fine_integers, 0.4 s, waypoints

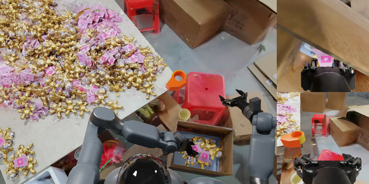R 537 -468 395, 75 28 -60, 35 -94 0, 103. L 240 -304 240, 2 -60 -80, 93 31 -21, 54. Camera 35 4 1595, 38 2 -92, 3 -100 -2
53716,-46832,39531,-26350,-4848,-13163,10319,24034,-30443,23956,14849,22219,-7258,5362

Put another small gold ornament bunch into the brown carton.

53716,-46833,39530,-26351,-4848,-13163,10320,23857,-30482,23870,14895,22208,-7263,1260
